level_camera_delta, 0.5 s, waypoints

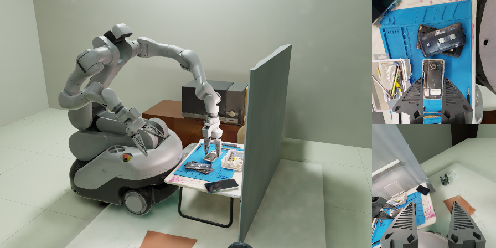R -149 650 1468, 70 65 -28, -60 34 -72, 119. L 155 826 1752, 4 100 6, -88 0 48, 66. Camera 867, 0 34 94, 100 0 0

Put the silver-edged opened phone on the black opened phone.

L490495490500515500493
